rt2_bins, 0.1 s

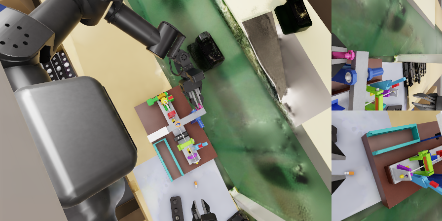R 198 -328 149, 20 55 -81, 94 -34 0, 24. L 397 22 151, -2 -86 -51, -100 2 1, 11. Camera 192 -67 973, 8 16 -98, 88 -48 0

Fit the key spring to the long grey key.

0 128 128 128 128 128 128 196 128 128 128 128 128 128 255
